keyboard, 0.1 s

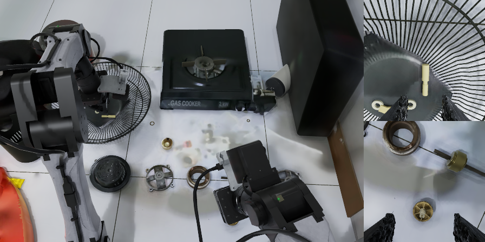R 114 664 244, -11 92 38, 94 -3 34, 55. L -219 713 529, 17 99 0, -2 0 -100, 32. Camera 779, 0 83 56, 100 0 0

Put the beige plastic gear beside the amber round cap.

R> d4 f1 s5 L> x1
